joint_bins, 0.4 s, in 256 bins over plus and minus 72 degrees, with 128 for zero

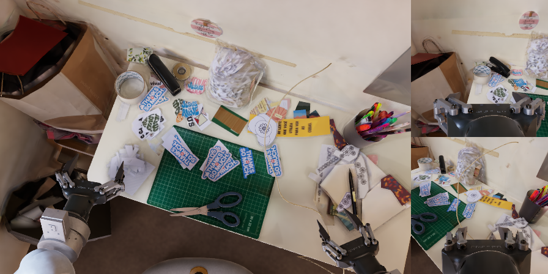R joints -118 65 66 137 15 -37 -38, 311 -302 151, 72 28 -64, 41 -91 6, 63. L joints 94 -36 -23 -139 -65 29 -42, 428 217 177, 83 -12 -55, -14 -99 1, 102. Camera 267 -24 1103, 22 1 -97, 3 -100 0

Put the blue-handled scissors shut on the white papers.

172 38 63 127 186 121 183 145 128 128 128 128 128 128 128 255
